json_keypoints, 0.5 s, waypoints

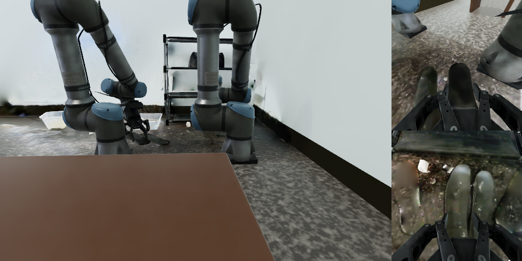R 366 -198 44, 39 -1 -92, 8 -100 5, 66. L 162 192 42, -57 -35 -74, -52 85 0, 65. Camera -869 -54 392, 96 -4 -29, -4 -100 0
{"right": {"points": [319.7, -196.3, 154.4, 362.2, -155.3, 41.5, 369.5, -240.7, 45.9]}, "left": {"points": [230.3, 233.8, 131.0, 139.7, 228.0, 41.9, 184.0, 156.0, 41.7]}}

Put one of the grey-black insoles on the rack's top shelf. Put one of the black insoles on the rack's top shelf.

{"right": {"points": [320.3, -196.4, 226.1, 364.7, -166.3, 114.1, 370.1, -230.1, 117.4]}, "left": {"points": [230.3, 233.5, 200.6, 145.6, 218.7, 111.0, 179.2, 164.1, 111.1]}}
